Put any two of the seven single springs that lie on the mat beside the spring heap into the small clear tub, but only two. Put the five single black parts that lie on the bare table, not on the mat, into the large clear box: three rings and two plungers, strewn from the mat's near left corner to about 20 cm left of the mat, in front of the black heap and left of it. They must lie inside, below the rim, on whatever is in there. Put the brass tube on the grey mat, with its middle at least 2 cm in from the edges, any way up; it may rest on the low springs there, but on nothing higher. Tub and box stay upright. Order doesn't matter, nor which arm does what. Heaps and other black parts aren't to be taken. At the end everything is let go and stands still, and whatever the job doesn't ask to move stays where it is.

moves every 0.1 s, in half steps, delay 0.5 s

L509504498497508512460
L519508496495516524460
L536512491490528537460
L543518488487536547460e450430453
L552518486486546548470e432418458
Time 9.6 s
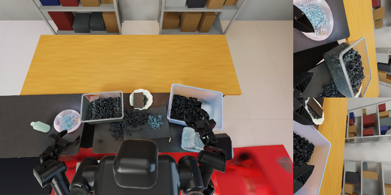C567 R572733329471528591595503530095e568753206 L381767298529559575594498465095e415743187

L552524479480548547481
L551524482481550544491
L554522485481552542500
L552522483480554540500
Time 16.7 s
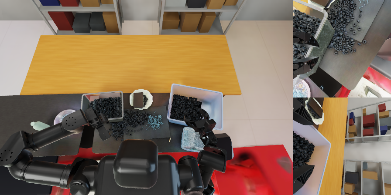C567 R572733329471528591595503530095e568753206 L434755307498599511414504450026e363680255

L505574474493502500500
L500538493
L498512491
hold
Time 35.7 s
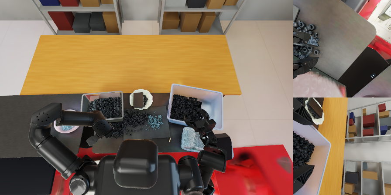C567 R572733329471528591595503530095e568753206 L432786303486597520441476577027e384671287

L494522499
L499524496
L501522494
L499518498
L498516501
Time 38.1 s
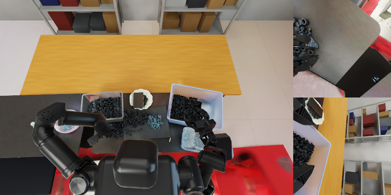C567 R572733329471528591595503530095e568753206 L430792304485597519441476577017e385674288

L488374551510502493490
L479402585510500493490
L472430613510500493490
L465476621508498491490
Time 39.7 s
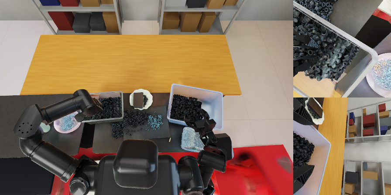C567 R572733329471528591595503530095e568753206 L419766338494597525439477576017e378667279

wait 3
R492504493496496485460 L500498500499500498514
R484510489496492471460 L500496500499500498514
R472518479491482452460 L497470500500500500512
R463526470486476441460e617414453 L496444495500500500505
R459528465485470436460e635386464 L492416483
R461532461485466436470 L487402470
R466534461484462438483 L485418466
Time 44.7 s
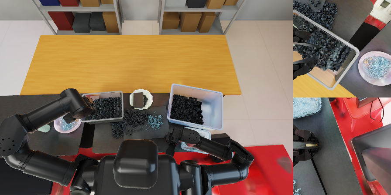C567 R545794286500600500405500533007e619712248 L416743330495597525439477576030e376652266

hold
R500488500
R500476500
R476466525502504499493
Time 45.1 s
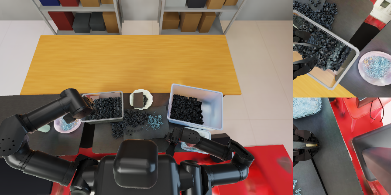C567 R545794286500600500406500533007e619712248 L416743330495597525439477576030e376652266

R451462549502508499493
R430482564502512503493e452564563
R428504571502514503493e444558572
R452522546502508499493
R476530525502504499493
R493520508
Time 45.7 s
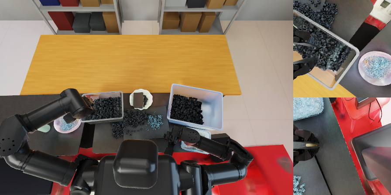C567 R542789288501600499406501535007e617714251 L416743330495597525439477576030e376652266

R498506504e500492510
Re504490509
hold
hold
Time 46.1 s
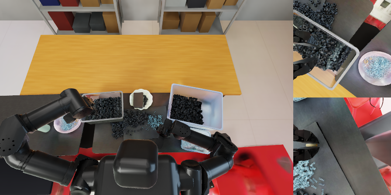C567 R530790299500600500409500542007e608725261 L416743330495597525439477576030e376652266

hold
R500496500500502500514
R500494500500502500513
R497472502500502500511
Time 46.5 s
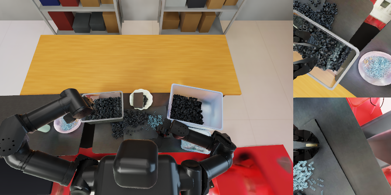C567 R529792300500600500409500542007e607726262 L416743330495597525439477576030e376652266

R492452503
R452442516501516502500e472498553
R417442522501530502500e438514584
R403472520503530500500
R403504520503530500500
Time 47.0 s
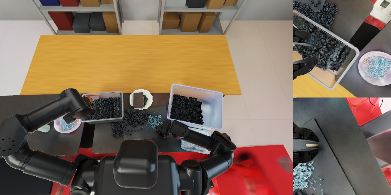C567 R529791299500600500410500543017e607726263 L416743330495597525439477576030e376652266

R430526510497522500500e434498566
R460530510500512497500e459490545
R485520506500506497500
R497506502
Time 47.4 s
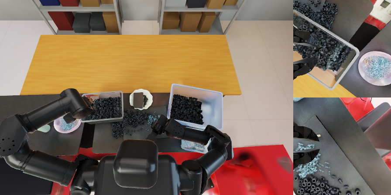C567 R518780303500600500418500557019e600727273 L416743330495597525439477576030e376652266

hold
hold
hold
R501512502500502500500
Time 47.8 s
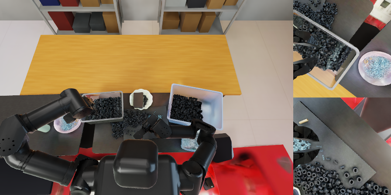C567 R505784305500600500427500568019e587729284 L416743330495597525439477576030e376652266

R503524500500504500500
R503532498e503486510
R503532498e502478516
R506522501
R504516499
R500510500e498484514
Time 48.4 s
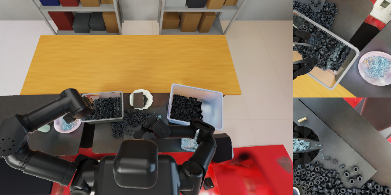C567 R505786305500600500428499569019e586729285 L416743330495597525439477576030e376652266

R500508497e499478518
R501502502502500499480
R500500500500500500480
R500500500500500500488
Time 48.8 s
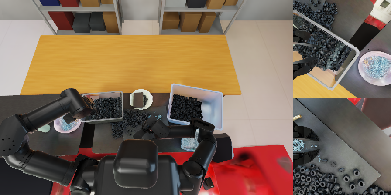C567 R505791305500600500428500570019e587727286 L416743330495597525439477576030e376652266

R500500500500500500495
R500500500500500500495
R500500500500500500495
hold
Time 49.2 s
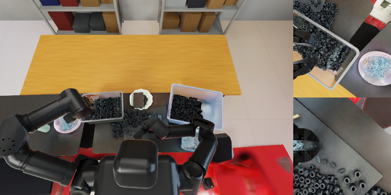C567 R505793305500600500429500570009e587724288 L416743330495597525439477576030e376652266

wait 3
R500488500
R500474500
R518448497
R536428491501498502495e541434512
R568418484502498506495e581412485
R599414479504498505495
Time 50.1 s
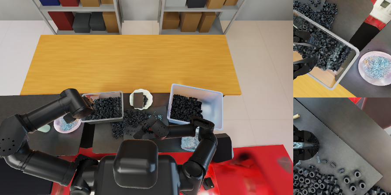C567 R505792305500600500429500570005e587724288 L416743330495597525439477576030e376652266

R616426471504498505495
R617434470503498508495
R625446467502498506495e600400333
R629454472505500506495
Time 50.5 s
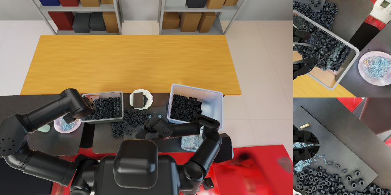C567 R511781303499600499428500570005e594716287 L416743330495597525439477576030e376652266

R633470468503500508495
R637482470
R637510470501502504496
R633532471502502506496
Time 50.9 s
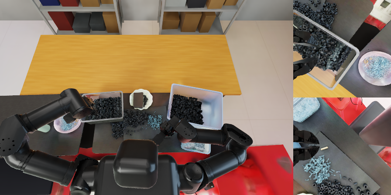C567 R535767297495600500427496568005e616698264 L416743330495597525439477576030e376652266

R609566472
R576588478498502501496
R537578480e504516505
R516562488e505520514
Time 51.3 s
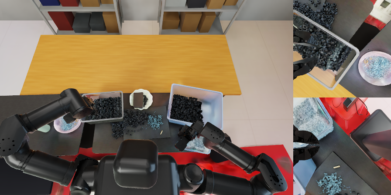C567 R562762290489599502426491566005e624681228 L416743330495597525439477576030e376652266

R500532497
R502510499
hold
hold
